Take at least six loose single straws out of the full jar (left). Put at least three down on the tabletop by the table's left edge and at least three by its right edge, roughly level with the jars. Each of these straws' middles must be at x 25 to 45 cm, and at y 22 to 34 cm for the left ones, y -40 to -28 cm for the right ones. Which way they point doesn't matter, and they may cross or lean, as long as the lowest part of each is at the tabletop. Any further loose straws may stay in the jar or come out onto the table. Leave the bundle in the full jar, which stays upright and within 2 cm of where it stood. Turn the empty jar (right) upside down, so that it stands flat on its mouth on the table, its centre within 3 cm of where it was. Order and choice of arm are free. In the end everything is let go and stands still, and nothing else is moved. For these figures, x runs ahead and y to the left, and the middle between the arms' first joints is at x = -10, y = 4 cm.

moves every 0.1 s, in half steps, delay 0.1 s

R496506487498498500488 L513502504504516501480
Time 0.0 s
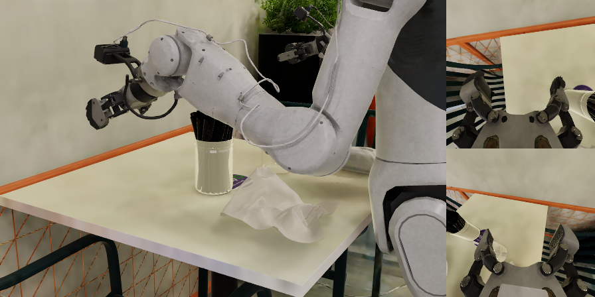C515 R541538639409528531532500595121e640560575 L440563532439562549562499578120e537551451

R491510471496496499488 L526502510509532505480
R487516458494494499477 L526506500507536507469
R484516452492492499484 L527506502507536507480
R484520450491492497476 L527508502507536505472
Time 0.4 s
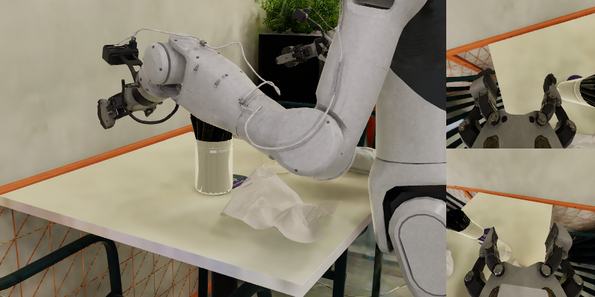C515 R539540634409530527529502596100e640560573 L445563536450557566579497562090e538550446

R483518448491492497484 L527508502509536505481
R483520444491492497475 L526508500509536505475
R482520440492492499483 L526508500507536505484
R481522436489490498476 L525508502507536505479
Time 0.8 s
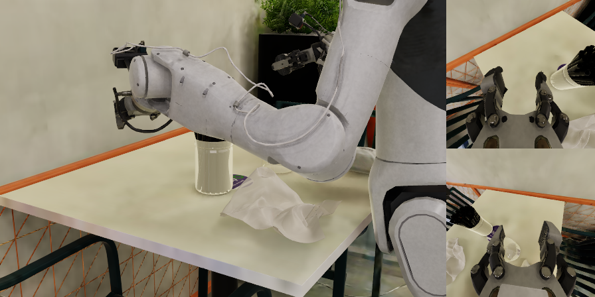C515 R536543623408533520524507597070e641560568 L452563538469550581593497537059e536548440

R481524432489490498484 L525504504509536505486
R479524433489490498478 L527506506509536505482
R478526431489490498486 L526506508509536505489e456466477
R478524431489490498482 L526506508509538505486e447458476
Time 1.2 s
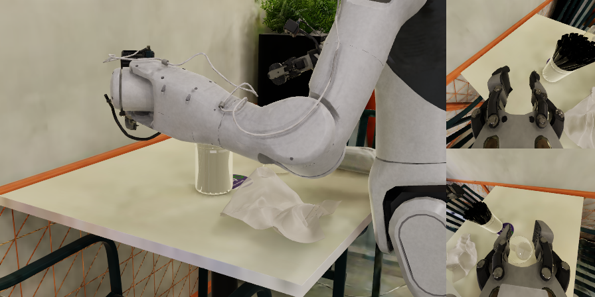C515 R532548610407535512518514597043e641560563 L458564540490543590599499511035e531544437

R478524431488490498489 L527510504505538507491
R478524431488490498486 L527508506507538507488
R478524431489490498491 L529512501505538507492e404386471
R478524431489490498490 L528516499501538506492
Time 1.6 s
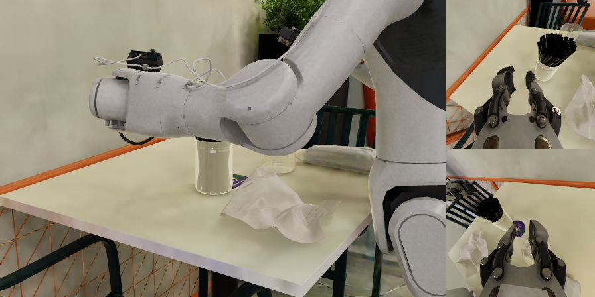C515 R528552597407537503511521597024e641560558 L465563543514534593599504484020e517531432

R478526431488490498494 L528516499501540508495
R481526436489490498494 L525510504505536507495
R485522446491492497500 L517508503503528506500
R487516458492494499500 L517504505503524504500e471474545
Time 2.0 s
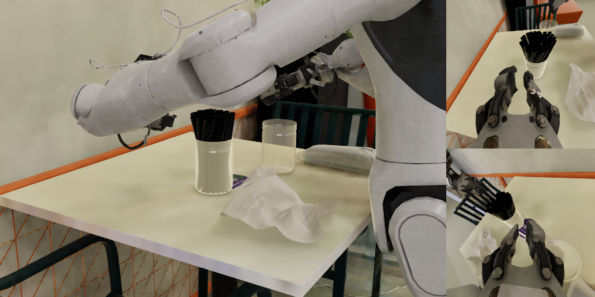C515 R525556584408538494505527596015e641560553 L472565544536532588591510459013e504516436

R492510475494496499500 L509502505500514502500
R494510479 L505502503500510502500
R492508479498496498500 L509502503502512502500
R492508477496496499500 L509502505504512501500e485480529
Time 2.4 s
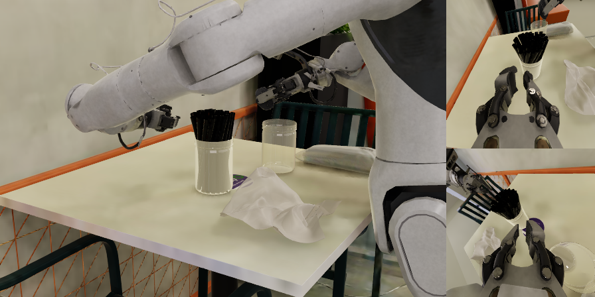C515 R523558579408539490503530595014e641559551 L474565545545531584585512449012e500513442

R493508483 L507502505502508502500e484478525
R495506485496498501500 L506506501498508502500
R495508485 L506502501502508502500
R495506485498498498500 L507502503502508502500
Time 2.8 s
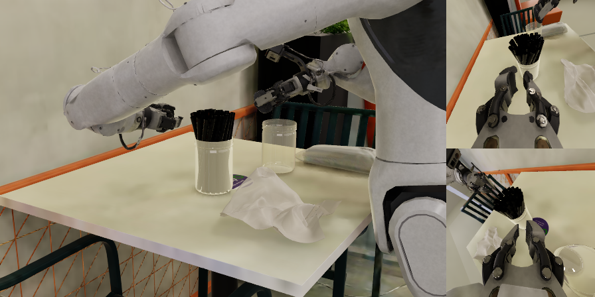C515 R522559575409539488501532595014e641559550 L476565545550530581582514444012e498510446

R495506483498498498500 L507502503500508502500
R496504490 L503500504e491484520
R499504496 Le492484511
hold
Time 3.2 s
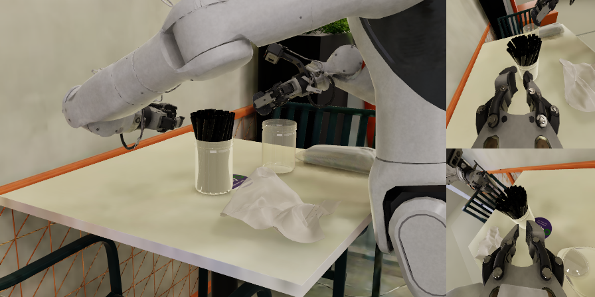C515 R522560573409539486500533594014e641559550 L477565546553530579579515441012e497509450

hold
hold
hold
R483508495 L512504514502504502500
R466516493498500500500 L523508527505506503500
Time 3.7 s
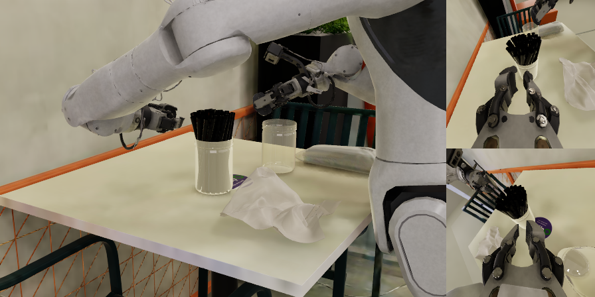C515 R521560573409539487500533594014e640559550 L477566546553530579579515441012e497508451

R453520487 L535514539505508503500
R452520490498500500500 L534518537503508504500
R458516489 L532514533503506504500
R464512492 L523512527
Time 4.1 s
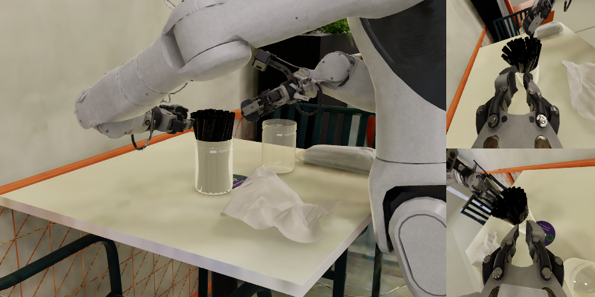C515 R513564571409539486500534594014e635560550 L483568553557530577575519437012e497510455

R470510493 L520508523e496494515
R475506494498500500500 L520504521e495490517
R481506495 L516508512498504502500
R483504497 L514506510
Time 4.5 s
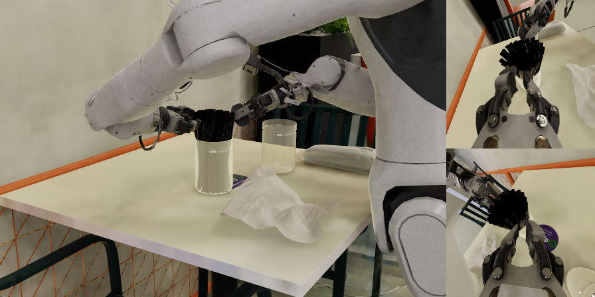C515 R508566570409539486500535594014e631560550 L486569557557529577575520437012e497510457

R485504496 L512506512
R485504496 L510506511
R485504496 L512504512
R488502498 L510502511
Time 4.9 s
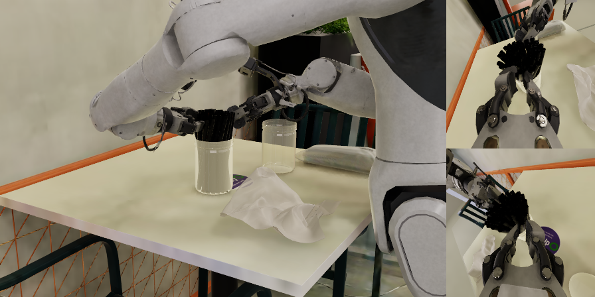C515 R505568569409539486500535594014e629560550 L488570559557530577575521437012e497510458

R494500499500500500495 L507500507500502500495
R498500500500500500495 L504500501500502500495e497492507
R498500500500500500494 L502500500500500500495
R498500500500500500495 L500502498500500500495
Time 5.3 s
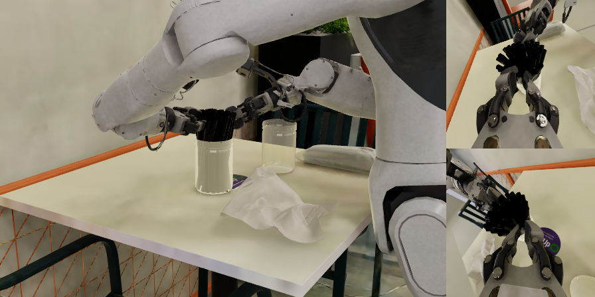C515 R504568569409539486500535594009e628560551 L489570561558529576574521436009e497510459

R500500500500500500495 L500502500500500500495
R500500500500500500495 L500502500500500500504
R500500500500500500504
hold
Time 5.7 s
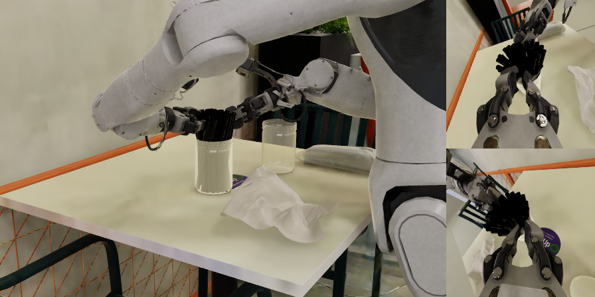C515 R504568569409539486500535594008e628560551 L489570561558529576574521436009e497509459

hold
hold
R500472510 L500474490
R502444522 L501446480
R501408540 L499408472
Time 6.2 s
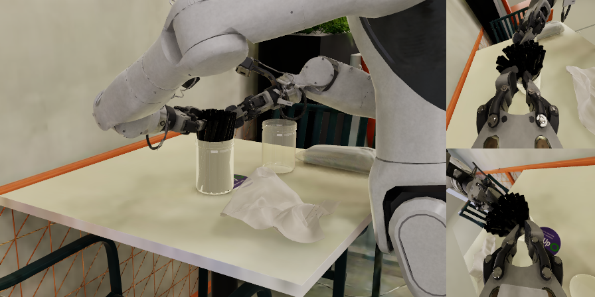C515 R504566570410540485500535593008e626561552 L490568559558530576574520436009e496507457

R502394548 L501390467
R501384553 L502382463
R502384550 L502382463
R503384552e449492585 L502384465e505430444
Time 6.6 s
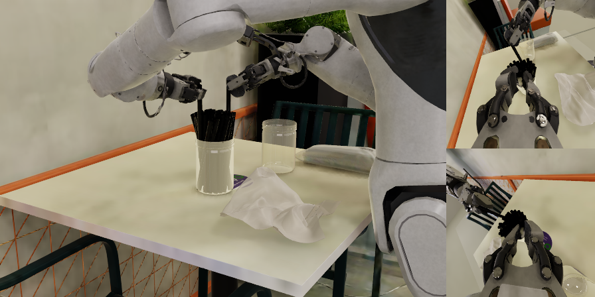C515 R505546578410540485500536593008e618560559 L490548553557530576574520436009e495497443

R503384552e452486603 L502384465e510430450
R502428534 L502432475
R498470514 L500476490
L504502497
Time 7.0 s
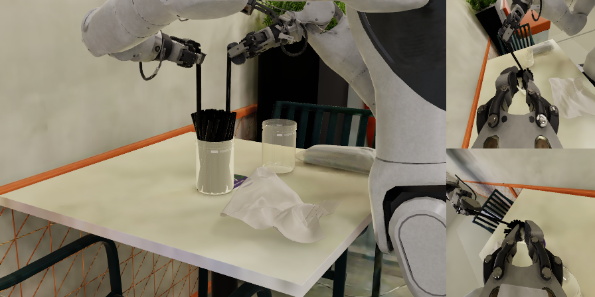C515 R505529585409539486500535594009e610559572 L490530548557529577574521437009e497487435

hold
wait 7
R508496521506496489500 L491510495486490502500
R515490542513492478500 L484522490474480502500
R516482560516490475500e510448671 L484524486472476501500
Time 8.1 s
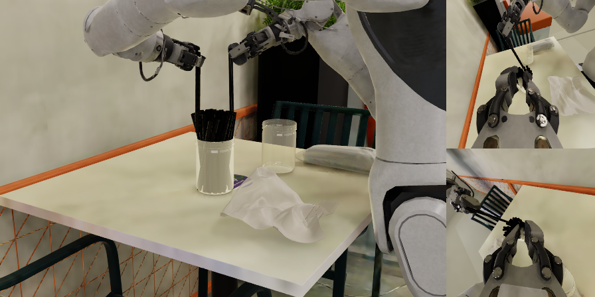C515 R507530587412545484500533594009e609556578 L488533547553535577577517439009e497486434

R516488562518488473500e534422693 L484524488472476501500
R519500568521490470500 L482524489470476503500e508456487
R519500564521490470500 L482524489470478503500e507454491
R518506560519488470500e524392611 L482526487470478503500
